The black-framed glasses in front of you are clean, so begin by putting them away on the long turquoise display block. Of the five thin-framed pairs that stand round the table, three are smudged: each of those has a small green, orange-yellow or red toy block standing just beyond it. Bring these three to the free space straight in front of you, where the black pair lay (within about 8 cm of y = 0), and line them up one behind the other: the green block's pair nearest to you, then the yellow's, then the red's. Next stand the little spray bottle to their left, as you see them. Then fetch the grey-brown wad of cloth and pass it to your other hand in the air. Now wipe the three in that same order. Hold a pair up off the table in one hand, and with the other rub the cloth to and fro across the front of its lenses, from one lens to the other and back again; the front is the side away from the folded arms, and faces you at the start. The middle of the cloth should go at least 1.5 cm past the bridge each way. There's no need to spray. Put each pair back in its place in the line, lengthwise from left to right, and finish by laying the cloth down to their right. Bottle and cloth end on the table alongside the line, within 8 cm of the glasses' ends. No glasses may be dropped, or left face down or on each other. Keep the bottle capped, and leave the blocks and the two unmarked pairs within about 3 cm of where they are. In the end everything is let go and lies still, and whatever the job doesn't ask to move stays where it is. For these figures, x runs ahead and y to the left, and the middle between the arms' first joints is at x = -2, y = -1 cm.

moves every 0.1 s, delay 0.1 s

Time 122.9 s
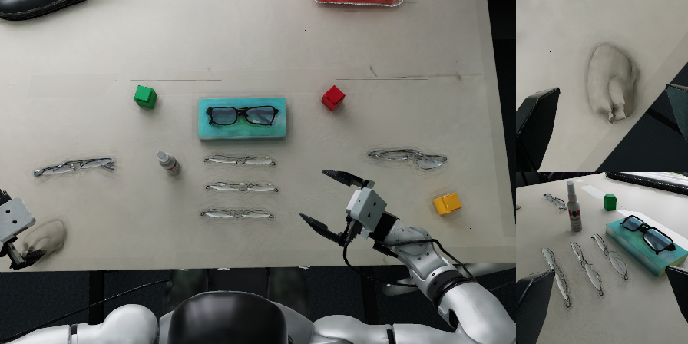C579 R532679277417527548550501586080e575640225 L401697265521596515559500419078e418632226

L488504491
L489504491
L489503491
L489503491499497501500
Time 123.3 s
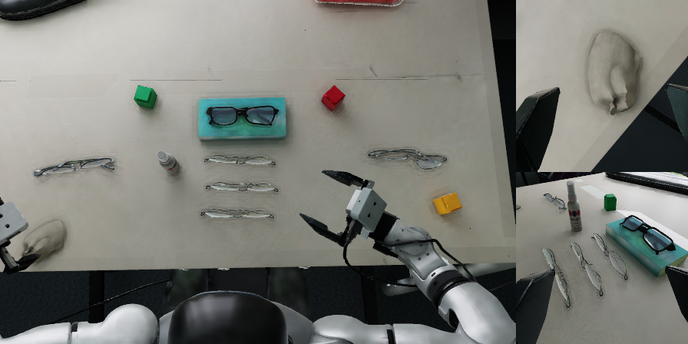C579 R532679277417527548550501586080e575640225 L399698263522596515559499419078e417633227

L492502493499497501500
L494502494
L496502495
L496502495
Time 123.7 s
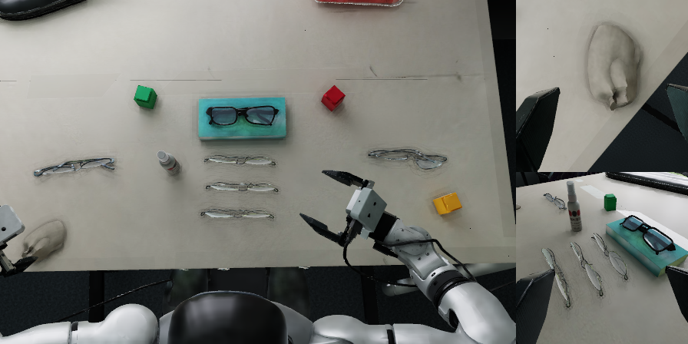C579 R532679277417527548550501586080e575640225 L398698263522596516559500420078e417634227

L496502495
L496502495
L496501496
L498501498
